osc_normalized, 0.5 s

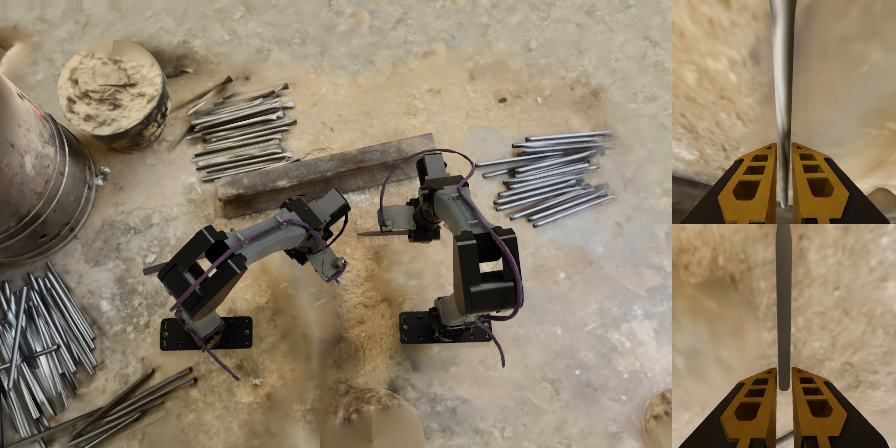R 218 -202 13, -8 20 -98, 100 3 -8, 10. L 186 36 12, 0 0 -100, -67 75 0, 10. Camera -82 -25 1248, 25 0 -97, -3 -100 0

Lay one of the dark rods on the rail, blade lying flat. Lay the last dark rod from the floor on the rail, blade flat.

[0.002, -0.003, 0.425, 0.000, -0.003, 0.000, 1.00, 0.001, 0.003, 0.429, -0.015, -0.014, 0.000, 1.00]
